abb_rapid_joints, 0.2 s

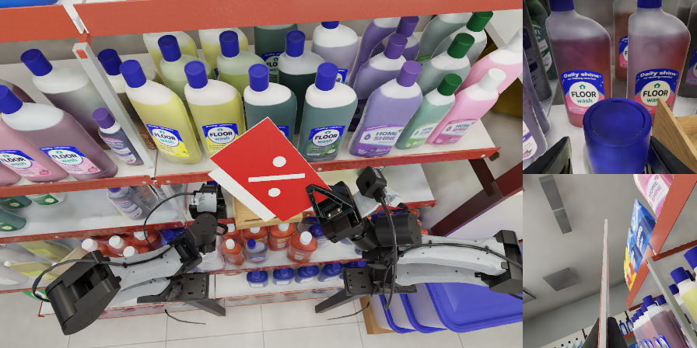R joints 77 51 37 61 6 25, 77 -50 504, 25 64 73, 93 5 -36, 3. L joints -53 60 6 41 -50 -8, 259 186 149, 99 -2 -14, -3 -100 -2, 45. Camera -136 41 959, 48 -1 -88, -3 -100 -1
T_ROB_R: MoveAbsJ [77.1,51.1,37.4,60.6,5.6,25.1], vmax, fine, tool0;
T_ROB_R: g_MoveTo 2.9;
T_ROB_L: MoveAbsJ [-52.5,59.5,5.8,41.5,-50.3,-8.5], vmax, fine, tool0;
T_ROB_L: g_MoveTo 44.6;

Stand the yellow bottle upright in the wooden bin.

T_ROB_R: g_MoveTo 0.0;
T_ROB_L: MoveAbsJ [-52.7,59.7,7.0,42.1,-50.3,-7.4], vmax, fine, tool0;
T_ROB_L: g_MoveTo 44.1;
